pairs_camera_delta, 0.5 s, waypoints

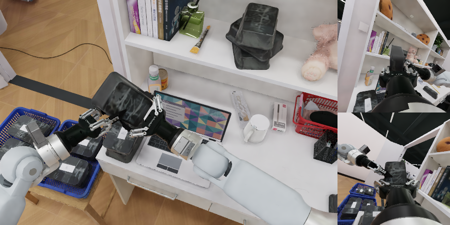R -123 -27 784, -79 -54 28, 57 -82 1, 100. L -146 -15 783, 77 -52 37, 61 42 -67, 49. Camera 1003, 0 -57 -82

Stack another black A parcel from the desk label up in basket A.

R: position x=+21 y=+13 z=-16 rotation rx=-0.8 ry=+0.3 rz=+0.5 grip=+1 | L: position x=-19 y=-10 z=+19 rotation rx=+1.3 ry=-1.1 rz=+0.1 grip=-43
